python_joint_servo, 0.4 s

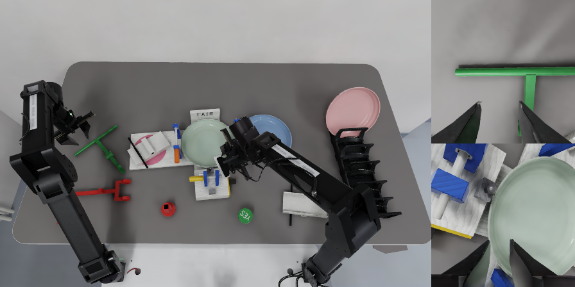R joints 33 104 77 -39 -15 -85, 340 -34 101, 19 39 -90, 82 45 36, 18. L joints 22 136 127 -84 3 -21, 413 469 71, -7 -4 -100, 68 -73 -2, 32. Camera 16 7 896, 43 -1 -90, 1 -100 1
right.servo_j([0.568, 1.808, 1.352, -0.683, -0.255, -1.484])
right.gripper.move(0.018)
left.servo_j([0.382, 2.380, 2.219, -1.460, 0.052, -0.361])
left.gripper.move(0.032)

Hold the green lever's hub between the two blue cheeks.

left.servo_j([0.262, 2.214, 1.955, -1.328, 0.060, -0.495])
